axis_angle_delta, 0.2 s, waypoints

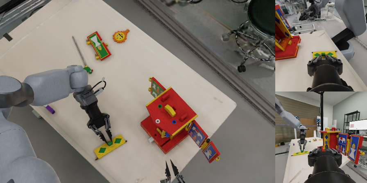R 377 127 123, 47 88 -9, 88 -47 0, 16. L 282 356 18, -14 -74 -66, -98 17 2, 17. Camera 106 -6 1335, 28 31 -91, 74 -67 0

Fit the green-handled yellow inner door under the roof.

right position: 0.0 0.0 0.0; gripper: 1.5
left position: 0.2 -0.1 0.6; rotation: -0.55 -0.82 0.13 0.3; gripper: 0.2
